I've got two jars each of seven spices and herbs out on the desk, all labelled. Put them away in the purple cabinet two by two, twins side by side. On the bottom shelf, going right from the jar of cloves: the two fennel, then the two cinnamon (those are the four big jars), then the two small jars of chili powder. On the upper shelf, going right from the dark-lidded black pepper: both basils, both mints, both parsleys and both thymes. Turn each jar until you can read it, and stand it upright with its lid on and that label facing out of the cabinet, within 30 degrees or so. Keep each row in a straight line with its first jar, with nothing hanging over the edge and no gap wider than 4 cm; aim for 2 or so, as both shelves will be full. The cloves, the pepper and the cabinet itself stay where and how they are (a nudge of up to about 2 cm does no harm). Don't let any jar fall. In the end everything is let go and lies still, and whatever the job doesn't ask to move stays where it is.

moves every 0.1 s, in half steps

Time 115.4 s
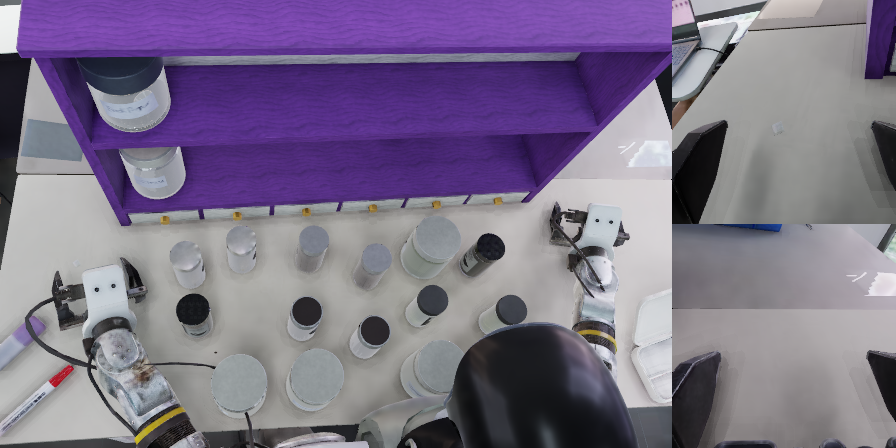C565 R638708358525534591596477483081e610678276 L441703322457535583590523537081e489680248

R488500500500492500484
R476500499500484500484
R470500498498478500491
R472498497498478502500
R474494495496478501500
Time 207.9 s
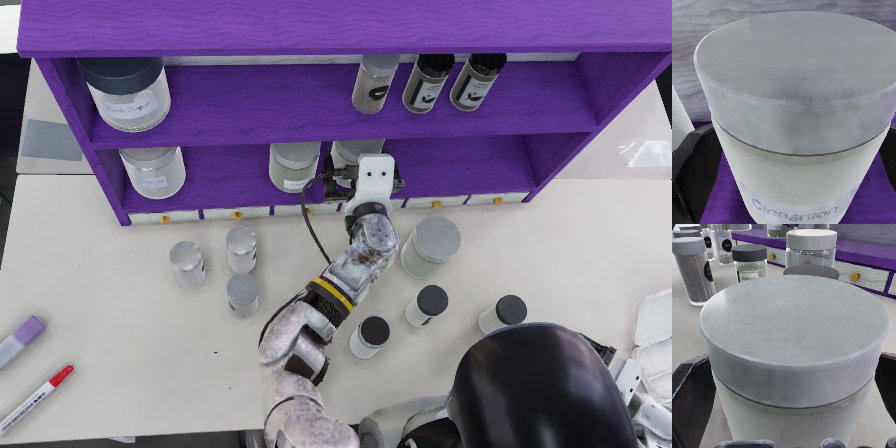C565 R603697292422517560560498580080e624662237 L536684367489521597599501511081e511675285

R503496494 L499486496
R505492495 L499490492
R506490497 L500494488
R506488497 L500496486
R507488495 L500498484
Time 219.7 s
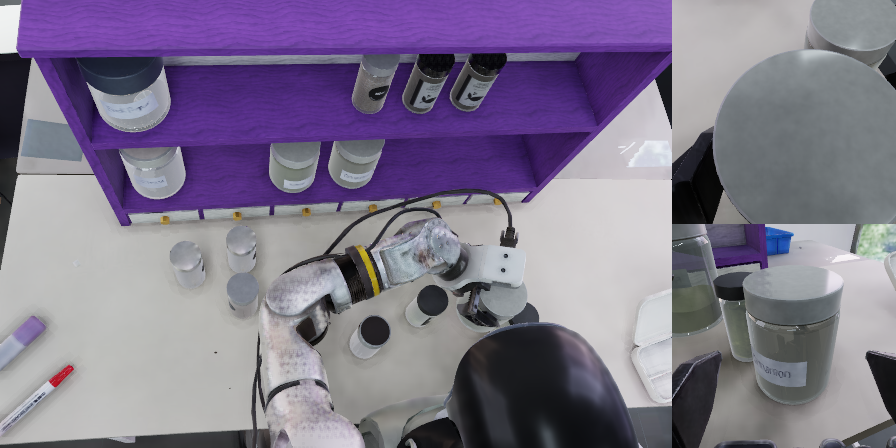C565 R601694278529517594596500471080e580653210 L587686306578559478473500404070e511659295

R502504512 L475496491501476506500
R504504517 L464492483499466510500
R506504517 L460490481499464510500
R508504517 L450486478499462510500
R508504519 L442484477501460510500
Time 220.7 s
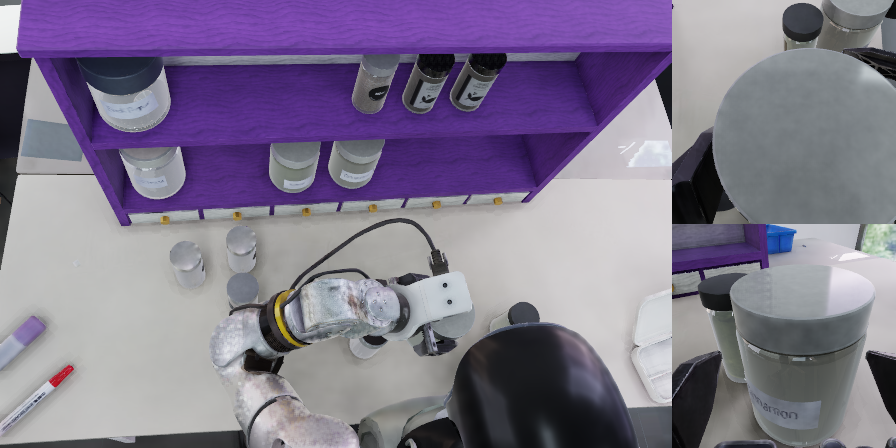C565 R603697288528517595596501472080e583660213 L562678299576563517522500402070e496668284

R512506530 L436476494504492486500
R514506532 L439476500502496480500
R513504528 L446484511506496487500
R508502515 L449490536509490489500e449484437
R505498505 L448498544505490489500e461484443
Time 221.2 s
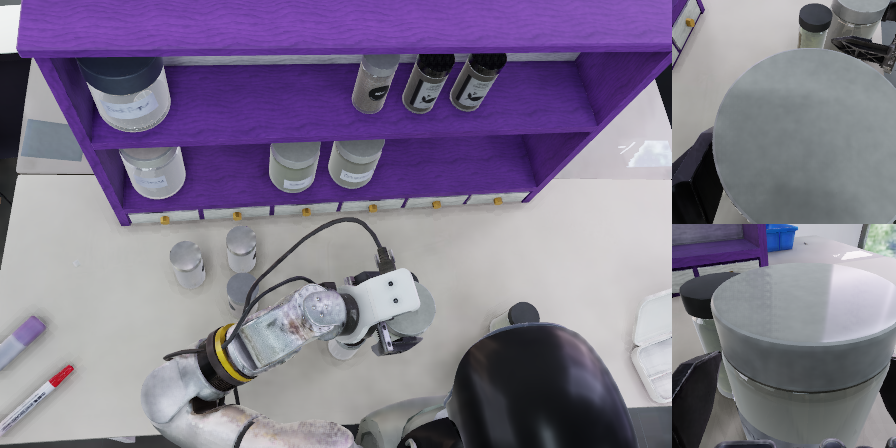C565 R605698293527518594596500472080e585664214 L550674300582554521526498403070e480664271

R504496502 L434510556503482490500
R504496502 L454506547505486493500
R504496502 L456508547504486499500
R504496502 L451512554502482500500
R502496502 L435522564498474502500
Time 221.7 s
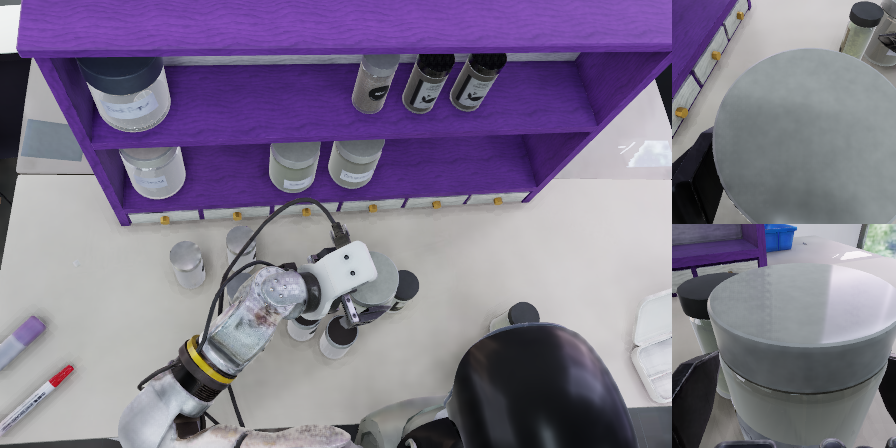C565 R605698293528518594596500472080e585664214 L540676311581549532538499407070e476663263

R502498502 L450518548498480502500
L450520546497482506500
L443522549495480509500
L434528560495476511500
L448524542493482509500
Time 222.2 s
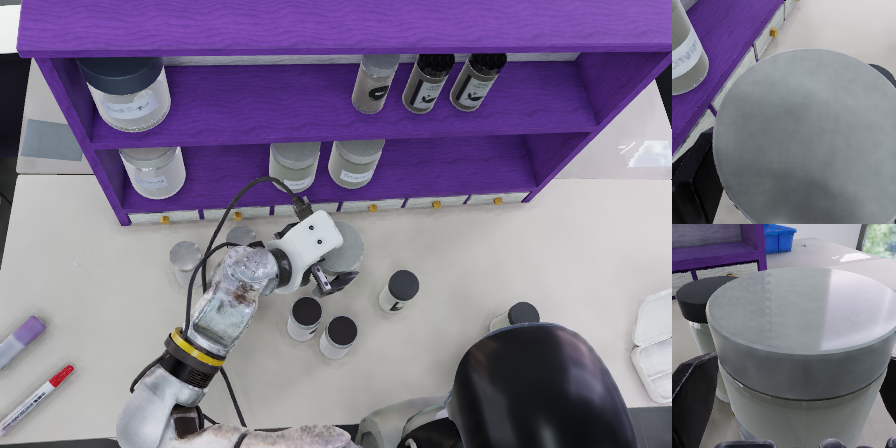C565 R605698294528517594596500472080e585664215 L529679322574552543551499414070e476662264

L445526535490484517500
L435528534483482522500
L433530534483480524500
L427534517479476526500
L425532501474474529500
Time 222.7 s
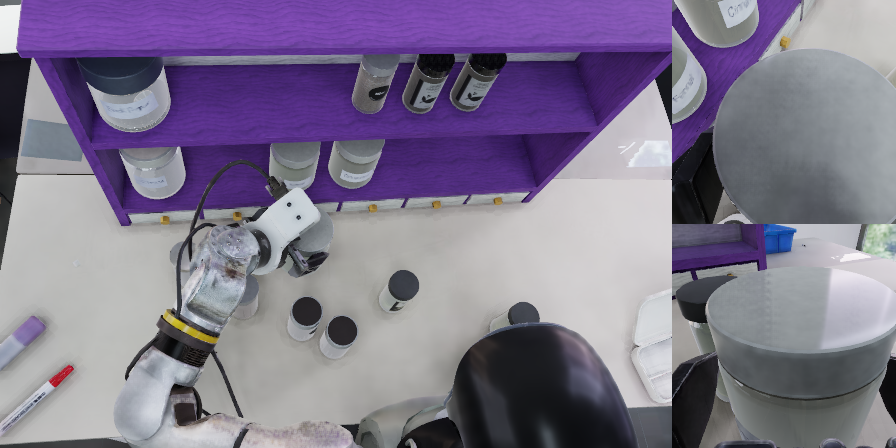C565 R605698293528517594596500472080e585664215 L518683328561565545561499420070e475658267

L419524488474466529500
L418518480475462525500
L421510474480460518500
L428502479486462512500
L436500482491466509500
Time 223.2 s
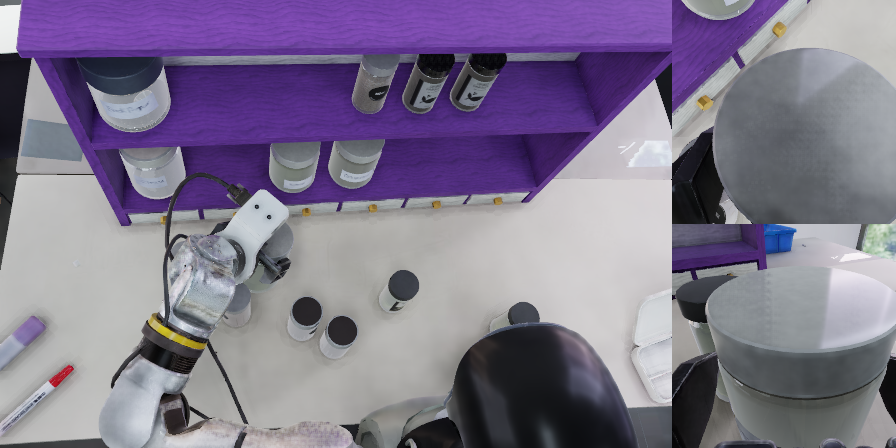C565 R605698293528517594596500472080e585664215 L503686324540579547578498438070e473654264

L457496489495478505500
L461496491497482506500
L463498491497484506500
L459498491495482505500
L465498492496484503500
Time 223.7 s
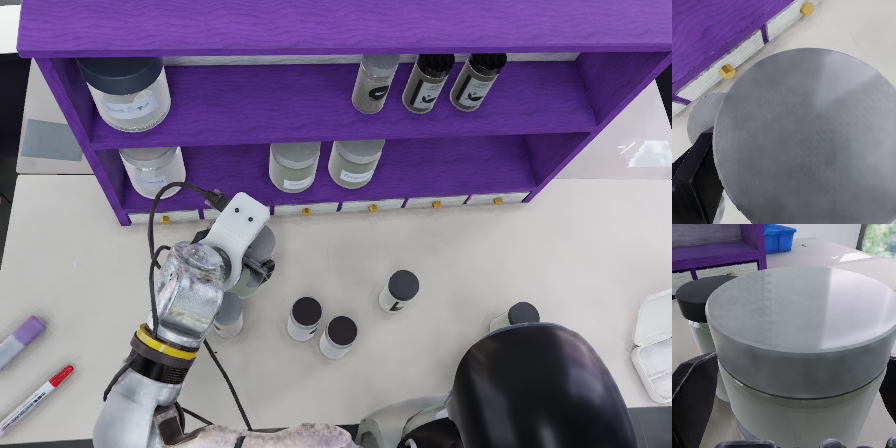C565 R605698293528517594596500472080e585664215 L498685323533580549585498447070e472653262

L467500492496484503500
L467502492496484503500
L467500492495484505500e494480485
L467500492497486506500e492478485
L472502495498490504500
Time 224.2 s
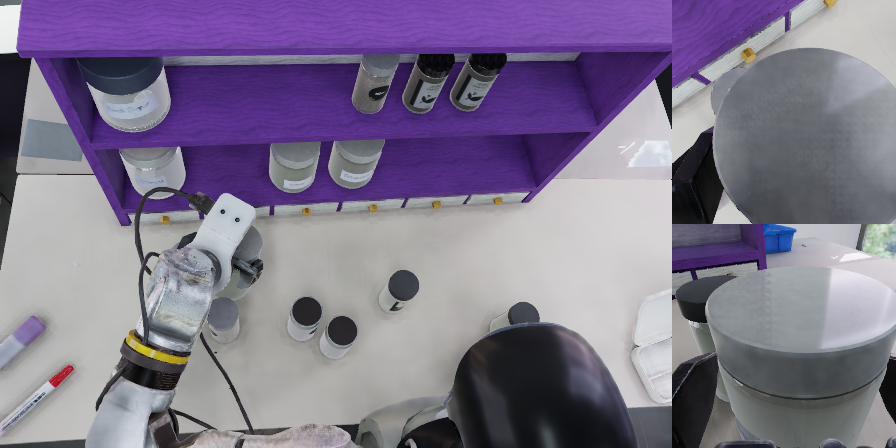C565 R605698293528517594596500472080e585664215 L493684322528581551589499454070e472651260

L486506496496494501500
L486500498498494502500
L486502496498494504500
L484504496496496503500
L486502498
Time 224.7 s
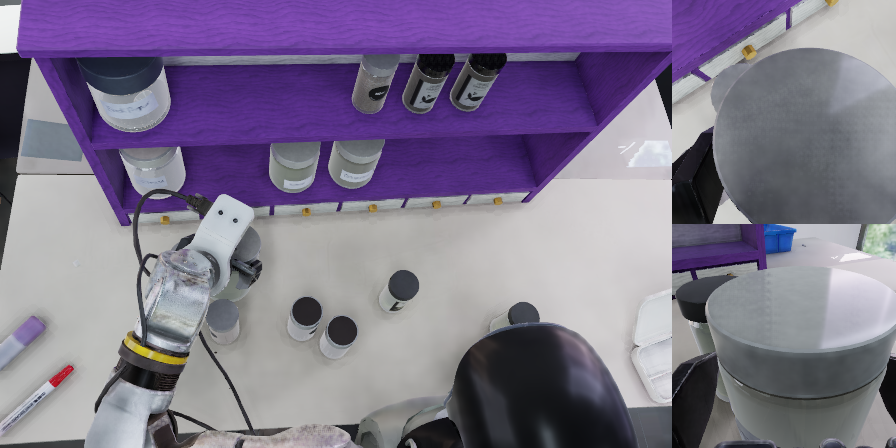C565 R605698293528517594596500472080e585664215 L493684321528582551589498455070e471651259

L490504499
L492504499
L494502499
L496502500
hold
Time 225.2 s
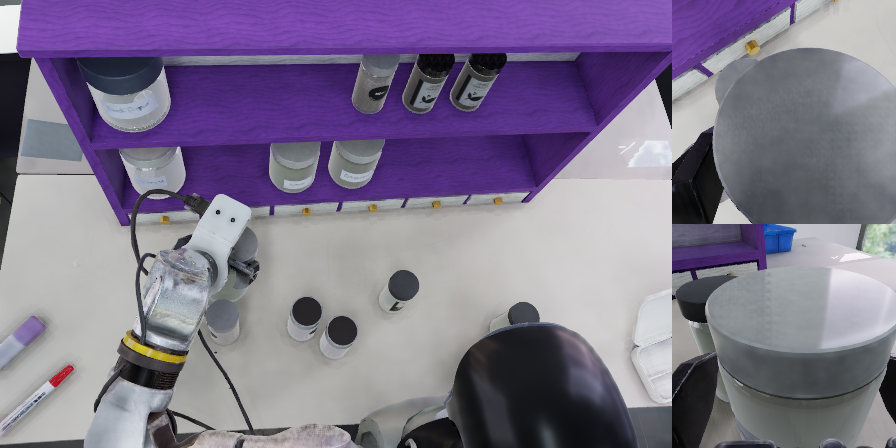C565 R605698293528517594596500472080e585664215 L492685321527582550590498456070e471651259

hold
hold
hold
R500498500498500498460 L491498507506494497500
R500498500498500498460 L482496514511488495500
R500498502500498500460 L476486515517484494500
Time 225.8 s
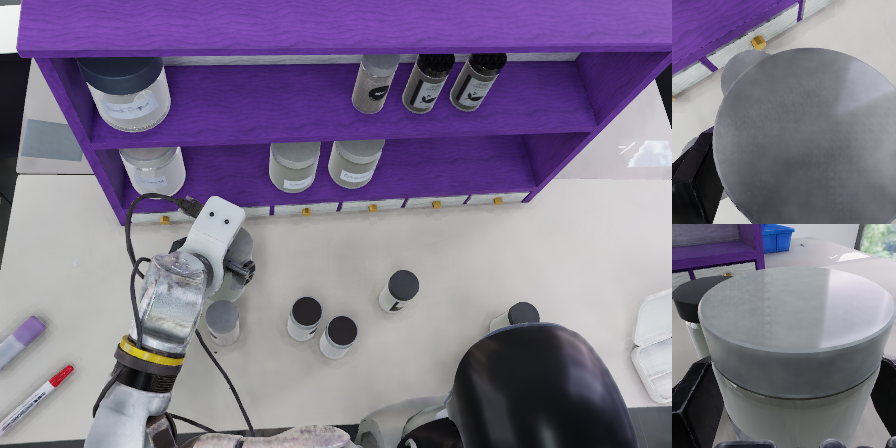C565 R605698293529518594596500471070e585664214 L490685322526581553591498459070e471652258

R500498500500498500460 L476478515519484492500
R504492500500500500460 L477478507519488492500
R508488501 L481480504521494491500
R512482503 L480482499521500493500
R515478506 L480482496523506493500
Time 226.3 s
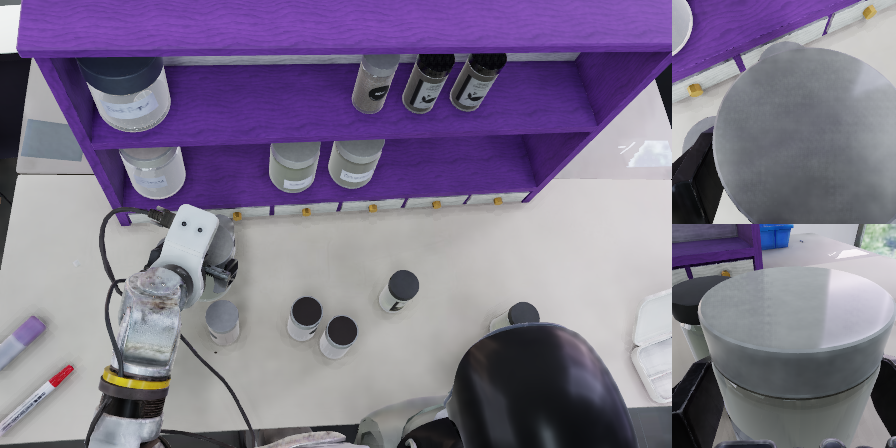C565 R607697293528520594596499471070e586663214 L484684321525574563594496466070e471654251

R519470508504498499490 L469476492527512495500
R523466511 L456478484527516493500
R534458516504496499490 L454488480521516497500
R540456519504494499490 L462494485516512500500
R536460519504494500490 L475502487510508499500
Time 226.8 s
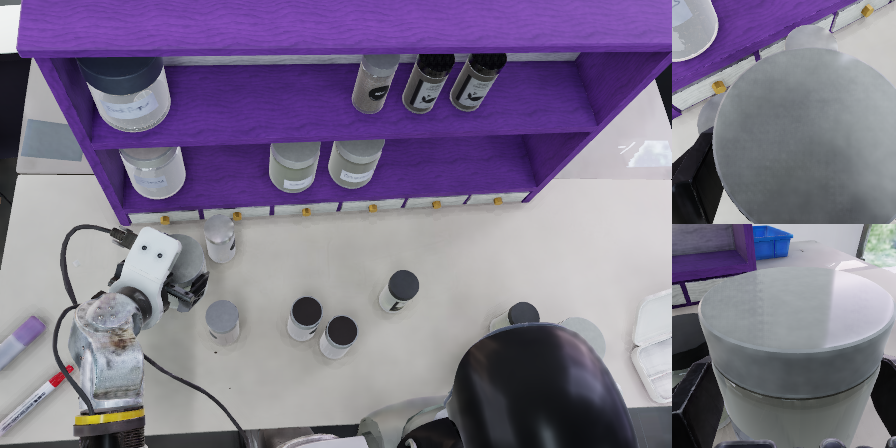C565 R613691296525520595597499475070e592661213 L476684317534565569591498458070e472654242

R528468518 L483510488508504497500
R522472521504496499490 L487516488508502497500
R520474521504496499490 L491518489508500497500
R516476518504496499490 L493514491508500499500
R514478516 L495510493506502497500
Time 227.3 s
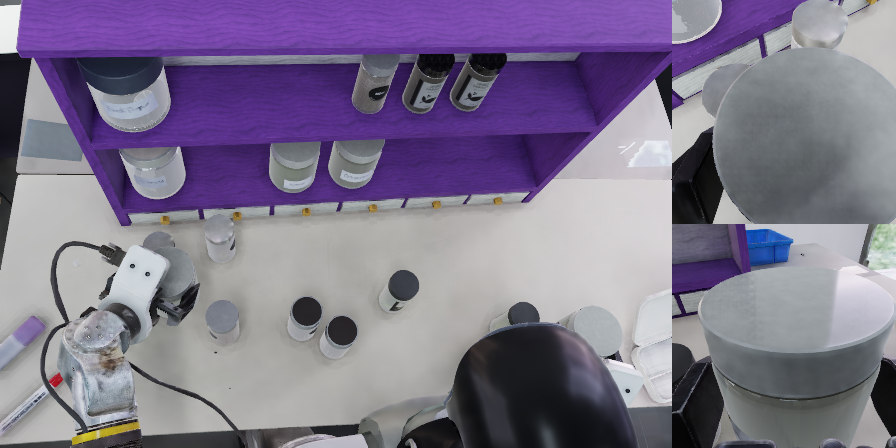C565 R617688299523520595597499477070e597660214 L473688314535561571590499457070e473657239

R512478516506496499490 L493508493506502497500
R512478514506496497490 L495512493504500497500
R512478514504496497490 L497514492504500497500
R513482512 L499512492
R507484509 L501506494
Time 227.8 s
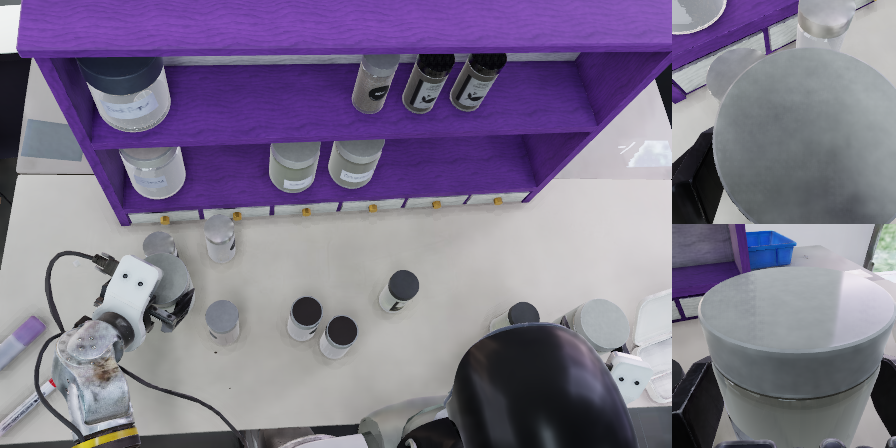C565 R618687301520520596598499479070e600660215 L471690313535559573590499457070e474659238

R505484507506500499490 L504502497
R503486504 L504502499
R503486504 L504502499
R503486504 L504502499
R503488504
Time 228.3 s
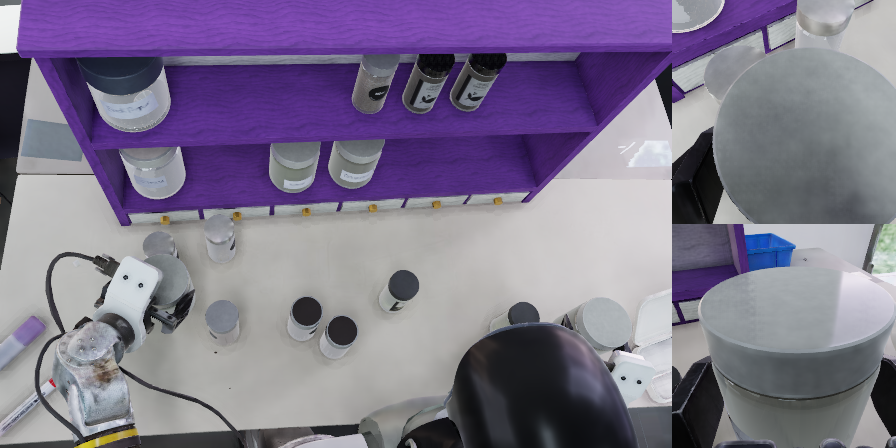C565 R619686301520519596598499479070e601661215 L471690313535559573590499457070e474660238

R502490502
R500494502
hold
hold
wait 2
R500494514500496500490
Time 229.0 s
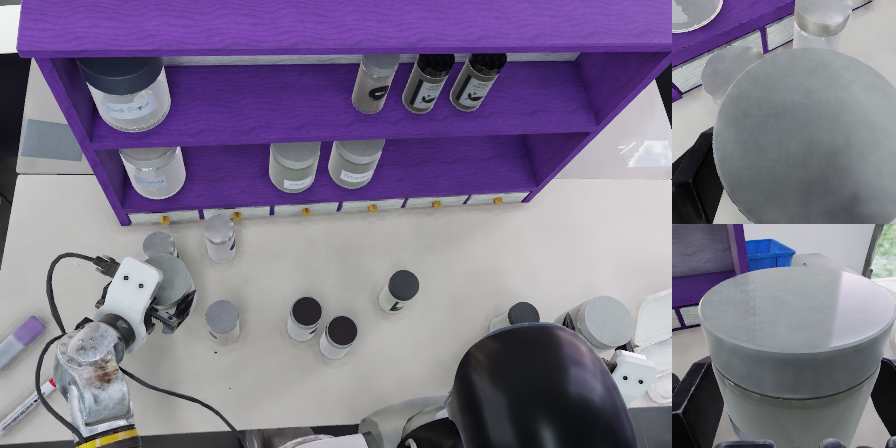C565 R619685302520518596598499480070e602661216 L472690313536558573590499457070e474660238

R500488530500494500490
R494486552498490500490
R490488561498492500490
R475488567498490500490
R469490567496492501490
